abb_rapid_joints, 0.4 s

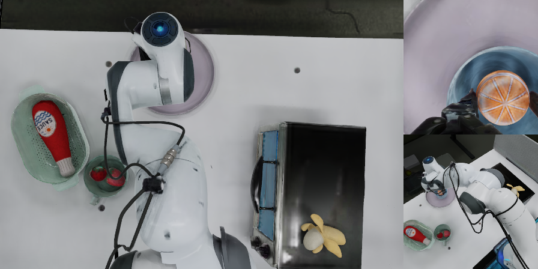R joints 9 56 -3 -76 2 135 -93, 744 87 41, 6 1 -100, 98 17 7, 54. Camera 497 33 1061, 5 -3 -100, 1 -100 3
MoveAbsJ [9.2,55.5,-2.8,-76.2,1.9,134.9,-92.9], vmax, fine, tool0;
g_MoveTo 54.0;

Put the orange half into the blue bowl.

MoveAbsJ [9.0,54.4,-2.7,-76.8,1.6,134.4,-92.8], vmax, fine, tool0;
g_MoveTo 69.0;
